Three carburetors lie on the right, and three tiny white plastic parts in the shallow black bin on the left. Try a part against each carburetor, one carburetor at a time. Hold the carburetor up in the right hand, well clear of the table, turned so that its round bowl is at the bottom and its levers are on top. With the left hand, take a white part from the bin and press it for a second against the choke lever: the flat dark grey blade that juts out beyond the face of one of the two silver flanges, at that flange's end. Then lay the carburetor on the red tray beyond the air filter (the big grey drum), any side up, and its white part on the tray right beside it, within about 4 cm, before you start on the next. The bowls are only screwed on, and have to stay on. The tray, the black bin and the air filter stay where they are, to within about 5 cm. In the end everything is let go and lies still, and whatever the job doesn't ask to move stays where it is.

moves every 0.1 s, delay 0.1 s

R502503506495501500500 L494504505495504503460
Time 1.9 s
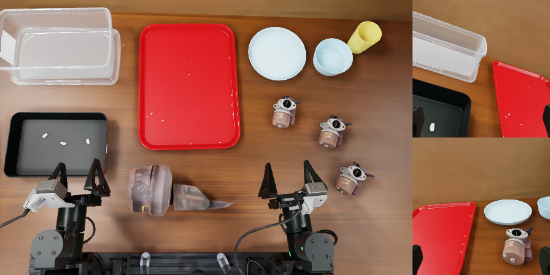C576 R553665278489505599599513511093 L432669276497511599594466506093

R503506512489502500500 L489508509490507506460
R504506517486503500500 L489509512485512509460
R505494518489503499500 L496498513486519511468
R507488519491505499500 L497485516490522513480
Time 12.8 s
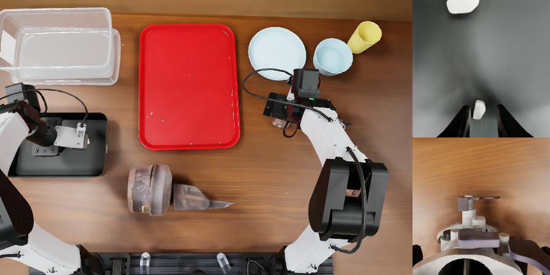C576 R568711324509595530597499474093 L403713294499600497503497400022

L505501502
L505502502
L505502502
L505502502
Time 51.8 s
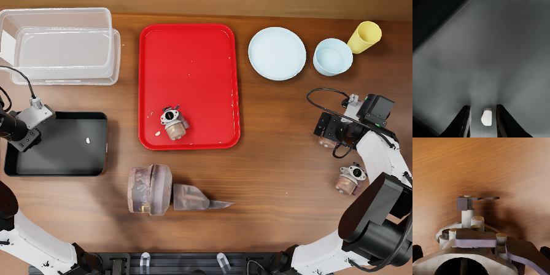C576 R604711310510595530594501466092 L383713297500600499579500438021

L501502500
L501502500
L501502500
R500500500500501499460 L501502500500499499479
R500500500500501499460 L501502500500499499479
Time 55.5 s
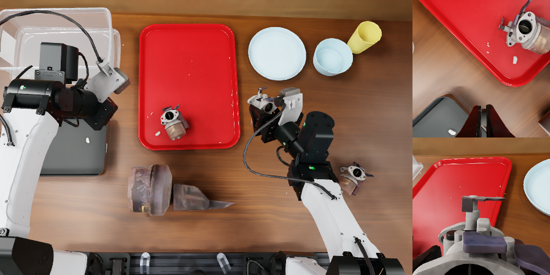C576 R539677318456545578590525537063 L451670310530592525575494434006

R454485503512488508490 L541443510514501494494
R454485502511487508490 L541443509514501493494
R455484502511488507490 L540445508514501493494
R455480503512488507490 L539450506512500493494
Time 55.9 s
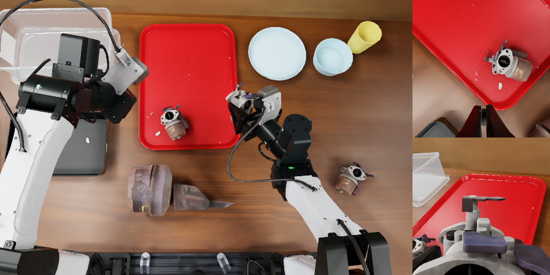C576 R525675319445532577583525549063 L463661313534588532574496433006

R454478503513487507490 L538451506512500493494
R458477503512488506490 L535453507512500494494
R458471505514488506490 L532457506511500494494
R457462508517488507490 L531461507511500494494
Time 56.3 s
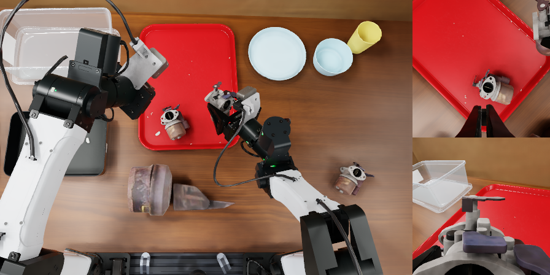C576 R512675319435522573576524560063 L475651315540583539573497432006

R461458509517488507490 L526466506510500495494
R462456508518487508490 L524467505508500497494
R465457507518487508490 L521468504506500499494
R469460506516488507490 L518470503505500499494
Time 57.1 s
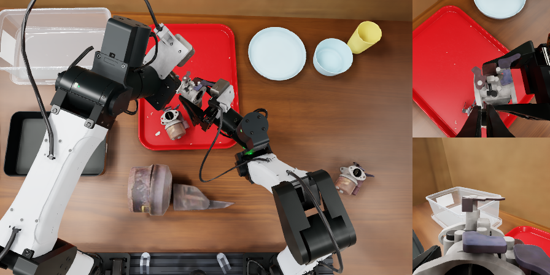C576 R494666322421498562561513578063 L488643319545578543572497431006

R483470500513490505490 L506478499505500500494
R484470500514490505490 L505479498504500500494
R484470500513490505490 L505479497504500500494
R486472500512490504490 L506479498505501500494
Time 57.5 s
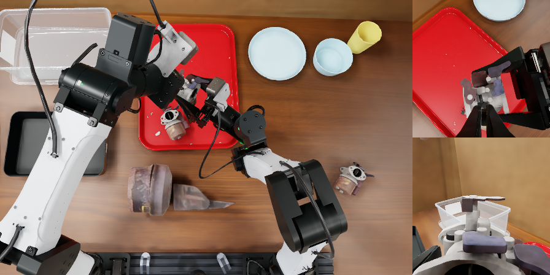C576 R490663322417490556555509583063 L489642319544579543573497432006

R487472499511492504490 L505479497505501500494
R487472500509494503490 L504480497505501500494
R489474500508495503490 L503481496505500500494
R492474500507496502490 L503481497505500500494
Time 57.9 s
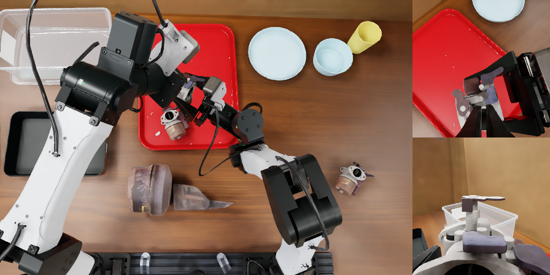C576 R487662322415487551551506586063 L490642319544579543573497432006

R494476501507497502490 L503481496505501500494
R495476501507497502490 L502481497505501500494
R495476501507497502490 L501483497504501500494
R495476501507497503490 L500487497503500500494
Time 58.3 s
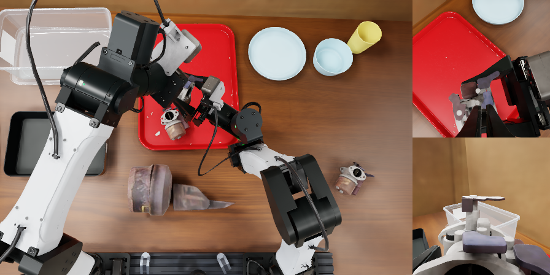C576 R487661322415487550550506586063 L490640319544578544573498431006

R496479500506498502490 L500491498
R498486499504498501490 L499494498
R499490499503499501490 L499494498
R500491499 L499494498
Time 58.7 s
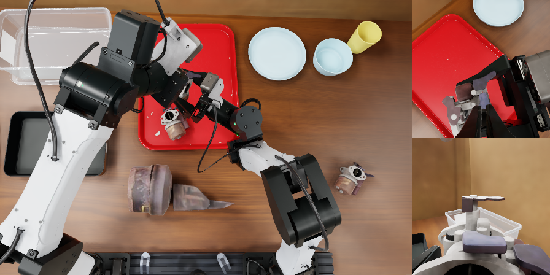C576 R486658323414484548548503588063 L491639319544578545573499431006

R501493500 L499494498
R501494500 L499494498
R501494500 L499495498
R501495500 L500497499
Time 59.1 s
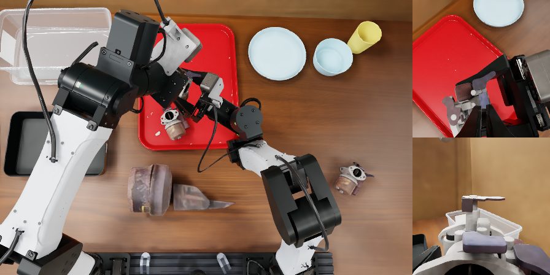C576 R486657323414483547548503588063 L491638319544577546573499431006

R501495499
R501496500
R501496500
R501496500
R501497500
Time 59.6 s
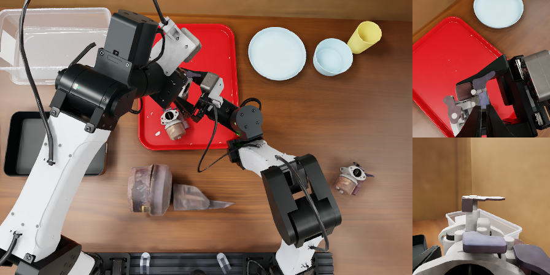C576 R486657322414483547548502588063 L490637318544577546573499431006

hold
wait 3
L504505503
L507508507
L512514511
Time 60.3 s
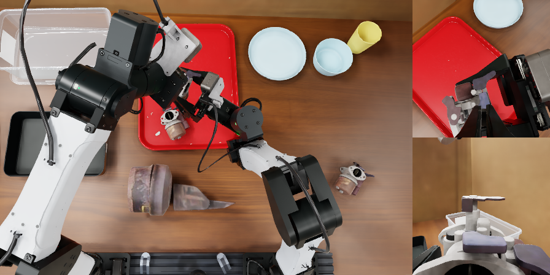C576 R486656322414482547548502588063 L491637318545577546573499431006

L515520516
L517527519
L516531519497499501495
L512525516497498501495
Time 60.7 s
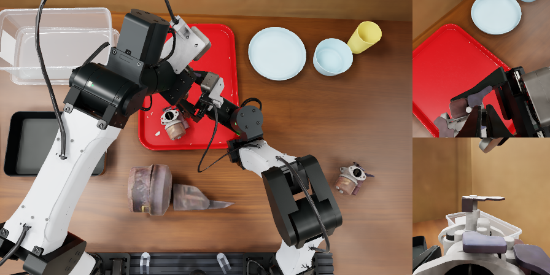C576 R486656322414482547548502588063 L495639321546575547571501430006

L508523512497498501495
L507523511497498501495
L507523511497498501495
L505524508496498502495
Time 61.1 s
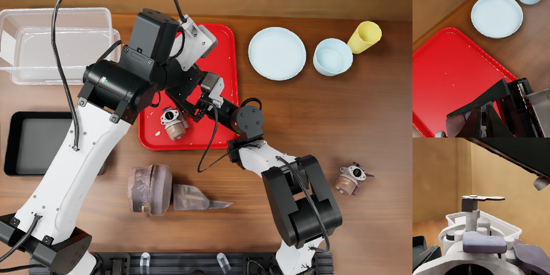C576 R486656322414482547548502588063 L498641324546574548572501430006

L504526507496498502495
L504526506496499501495
L503529505495499502495
L502533502494499502495
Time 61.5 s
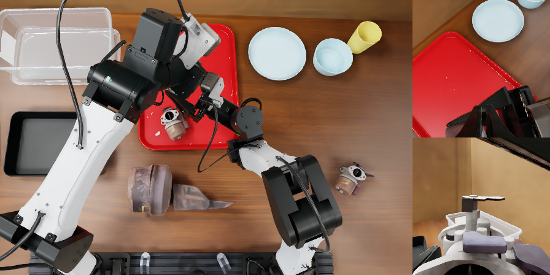C576 R486656322414482547548502588063 L499642325546573550572502430006

L502533502494499502495
L501531500494499502495
L501525501495499502495
L500522500495499502495
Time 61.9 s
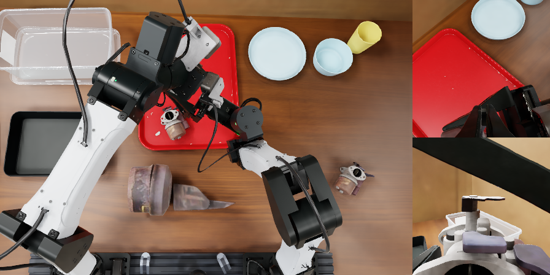C576 R486656322414482547548502588063 L500645326546574549572502430006

L500521500495498502495
L500521501495498502495
L500521501495499502495
L500519501496499501495
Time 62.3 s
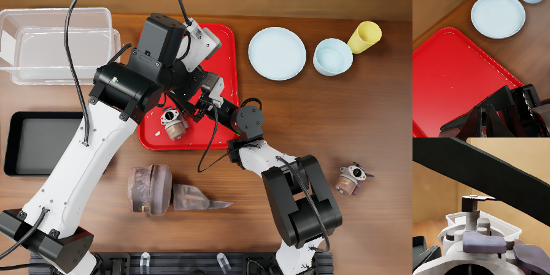C576 R486656322414482547548502588063 L500646326546575549572501430006

L500516501496499501495
L500511501497499501495
L500506501
L500506501
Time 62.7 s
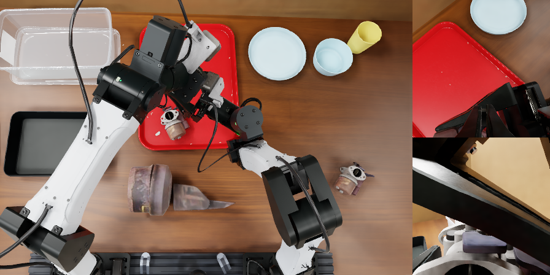C576 R486656322414482547548502588063 L500649326545576547572500431006

L500506501
L500506501
L500505501
L500504501
L500504501
L500504501
L500504501
L500504501
L500504501
L495492496
L491480492
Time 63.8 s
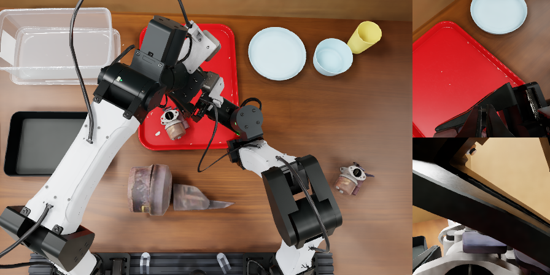C576 R486656323414482547548503588063 L500649326545576547573500431006

L482471486
L475465482
R500502501 L474460483505501498495
R504508506495502496490 L464458479507503497495
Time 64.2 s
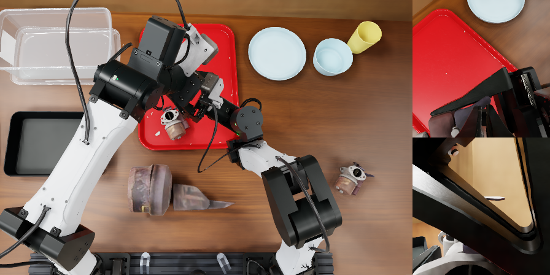C576 R485656322413481546547501588063 L497648322543580542573497431006

R509514512491505493490 L458461475507505497495
R512511512492506493490 L462467475507507497495
R515506513492507491490 L465471474506509497495
R516508513490508488490 L466475471506511498495
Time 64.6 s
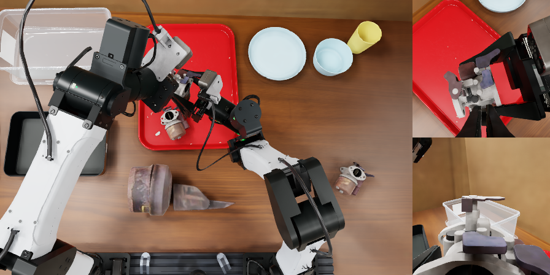C576 R486662325414495551550508586063 L485644316543580542572497431006

R512503510494506491490 L474477476506510497495
R513500513496506491490 L474476476508511497495
R513503516493507488490 L471478473507512497495
R511499513496505491490 L476479477507510497495
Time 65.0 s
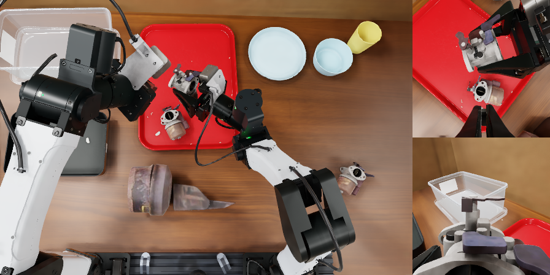C576 R490669327419515556558515580063 L475644311545581537568496427006

R512496515497505491490 L479486485508511497495
R513500516493506489490 L480496489507512497495
R515505518490508487490 L482506498507512498495
R515505520490508486490 L488509505507513498495
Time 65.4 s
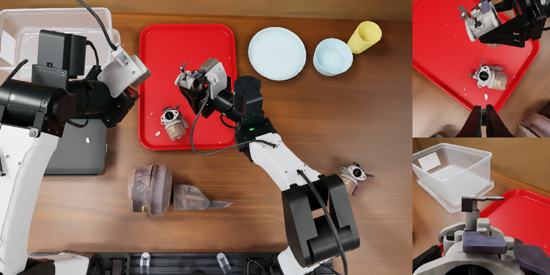C576 R494676331427535558566517573063 L466647308548581534563495423006

R514505521490508486490 L496510510507514498495
R512509522490508485490 L498515513505513498495
R510518521488508485490 L499516513505513498495
R508530520485508484490 L498513512505512497495
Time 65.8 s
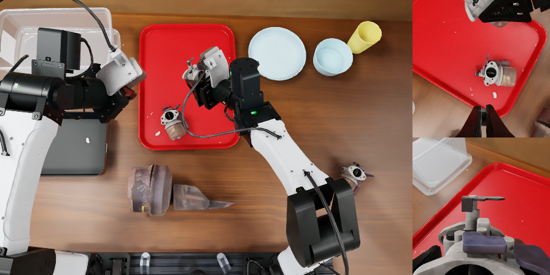C576 R499677336440555558576515564063 L464655312550581530555496416006

R505540517483509484490 L498509511505512497495
R503541516483509484490 L498506511505512497495
R498539514483508484490 L499502511506512498495
R494537513483508485490 L499496512508512497495
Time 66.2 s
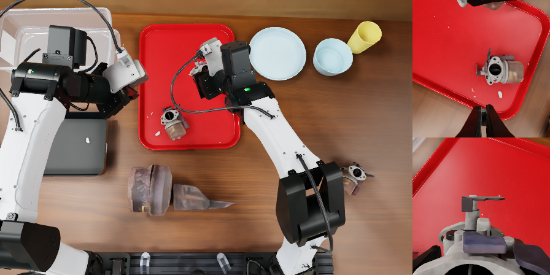C576 R504687342459576551584510553063 L463664315553582522546494412006

R493537512483509485490 L499489512509511497495
R494538510483510486490 L498487512509511497495
R495531507488508491490 L498484510508509497495
R496529506490508493490 L499484509508508497495
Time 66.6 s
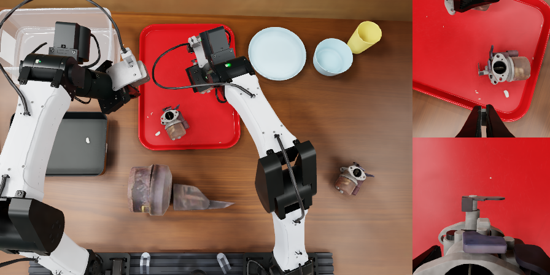C576 R503695345477589538589503546063 L463669318554582517538494408006

R496527503490507493490 L499483508508507497495
R495527503490507494490 L499483508508507496495
R494525500492505496490 L498482507508506496495
R494525498494503498490 L498482508508504496495
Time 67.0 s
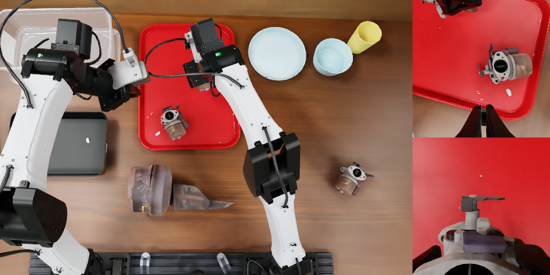C576 R503699348487593533592499540063 L463671319555582514532494406006

R495524497495502499490 L498481507507503496495
R495524496495502500490 L499481508507502496495
R495524496495501500490 L499482507507501496495
R494526496495501500490 L499481507507501496495
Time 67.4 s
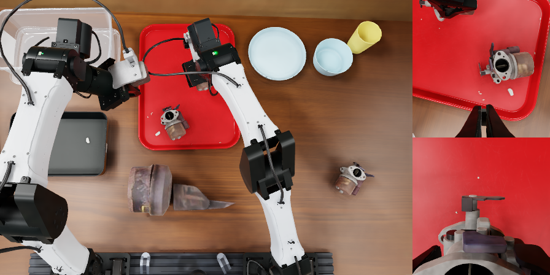C576 R502701349488594533592498539063 L463671320556582513531495405006

R494526497495501500490 L499481505506501497495
R494523497496501500490 L499481505506501497495
R494520495496501501490 L498481505506501497495
R495518495496501501490 L498481505506501497495
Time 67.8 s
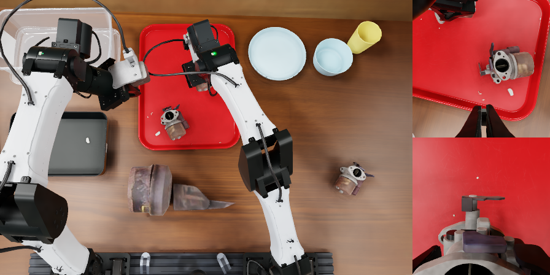C576 R502703350489594533592498539063 L463671320556582513531495405006

R495519492495501500490 L499483504506501497495
R496520491494501500490 L500487502504501497495
R496520491494501500490 L501490500503501498495
R496519492494500500490 L500491500
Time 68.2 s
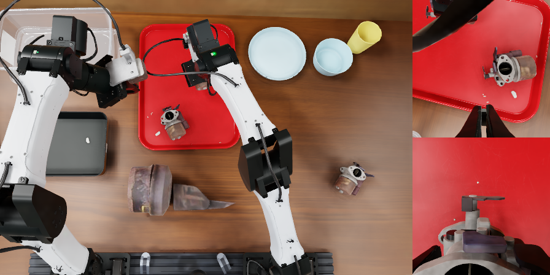C576 R502704350488594533592498538063 L463669321558580516530497405006

R497514493495500500490 L500493500
R497505497 L499493499
R497496501 L499494499
R498492503 L499494500
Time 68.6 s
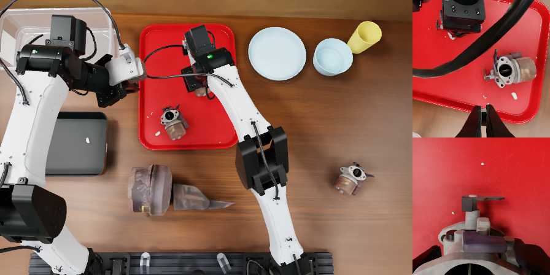C576 R502709348490595528593498538063 L463668321559579516529497404006

R498495501 L500496500
R499498500
hold
hold
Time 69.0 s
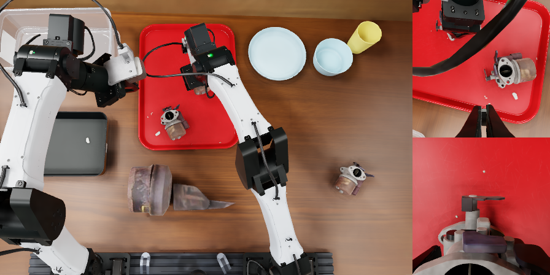C576 R501708348489595529593499538063 L463667321559579517529499404006

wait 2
R501500500 L499507504
R500502500 L498513509
R501502500500500500530 L497523516
R501503500500500500530 L496533522
R501502500500500500523 L495544525497500501495
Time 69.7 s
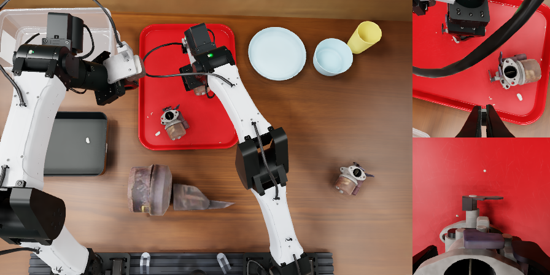C576 R501708348489595529593499538068 L462666323559579519530501404006

R501502499 L495549524495500501495
R502491495 L495548524496500500495
R504481492 L495546524497500500495
R506467487 L498543522497500500495
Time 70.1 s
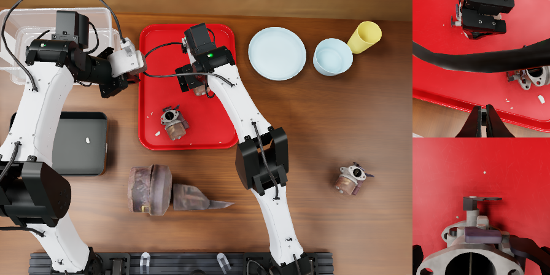C576 R501708348489595529593499538092 L461676330559579519530501405006

R507453485 L501540519497501500495
R507450485 L503537516497501500495
R510452484 L509534514
R514458482 L515534513497501500495
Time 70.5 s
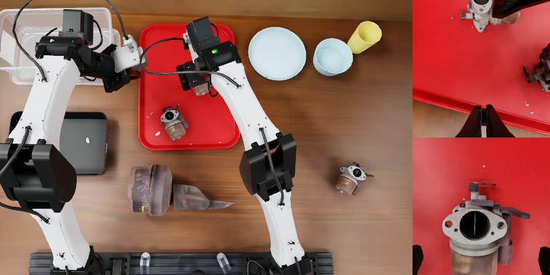C576 R502695345489595529593499538092 L461684337558579520530501405006

R517463480 L518534512496500500495
R527472479499503499500 L525533510495500500495
R536480478499506499500 L530533508495500500495
R539488482499508499500 L529531506495500501495
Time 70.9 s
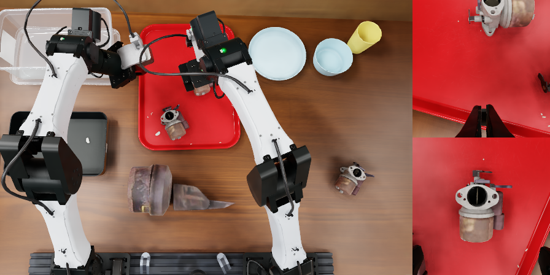C576 R506684339488595530593500538092 L464688342559578521530503405006

R545492484499511499500 L529531505494499501495
R547496483499512499500 L529532507494498501495
R539499484499511499500 L524532506494498502495
R540498484499512499500 L525535505494498502495
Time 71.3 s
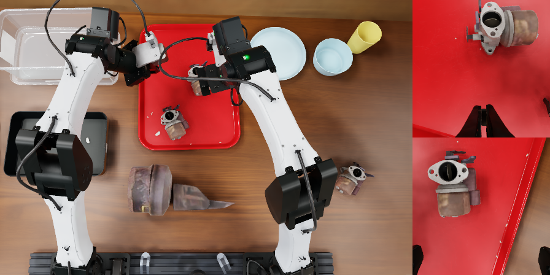C576 R517680335490595531596500529092 L473690344560577520529503404006

R541498483499514499500 L526536506495498502495
R545499482499515499500 L526539505495498502495
R544498484499516498500 L524541503494499502495
R533499487499512498500 L516538501494499503495
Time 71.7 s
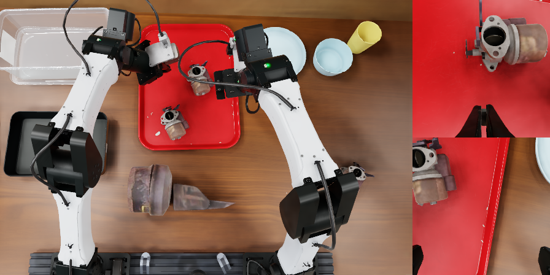C576 R528679331493595531598502517092 L480694347560577520529503404006

R528501488499512498500 L512537501494498503495
R526502488499512498500 L510535501495498502495
R527502488499512497500 L511534501496499502495
R526501490499512497500 L511535499495499502495
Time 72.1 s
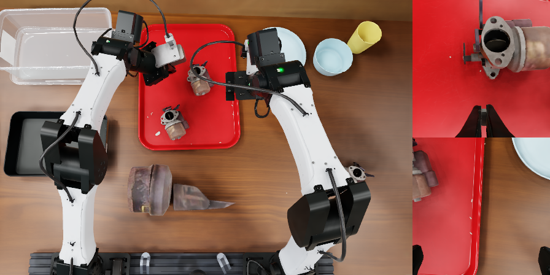C576 R534678328496595531600502507092 L483698348560578520530502404006

R523501490500512497500 L510535498495499503495
R522502490499511497500 L509534498495499503495
R521502490499510497500 L508532497495499502495
R521502490499511498500 L507532497496499502495
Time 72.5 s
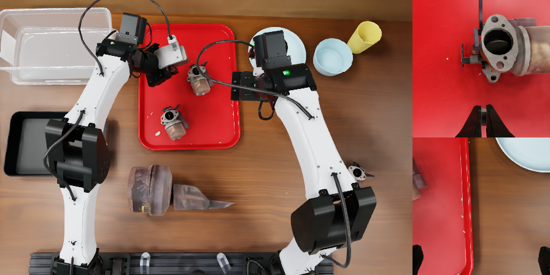C576 R537678327499595532600502499092 L484700348560578520530502405006

R521503489499513497500 L507533497495499502495
R520502490499513497500 L507536494494500503495
R517503491499510497500 L507536493493500503495
R515503492499507497500 L506533493494500503495
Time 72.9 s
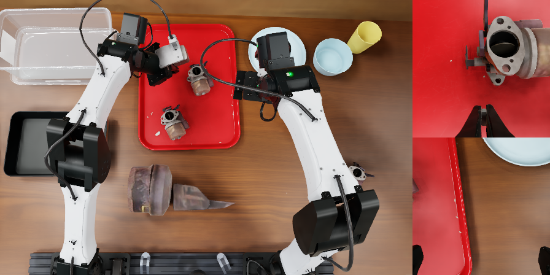C576 R540678327501595532600502490092 L484701349560577521530503405006

R514503491498505497500 L506529494495500503495
R513503492498504497500 L506527494495500502495
R513503492498504497500 L505527494495500502495
R513503492499504497500 L505525495495499502495
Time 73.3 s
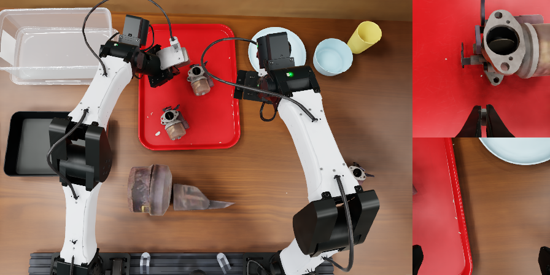C576 R541678327502595532599502488092 L485704349559578519530501404006

R511503493499503498500 L502517496497499502495
R506501496 L500508498
R503500499 L499503498
L499503497
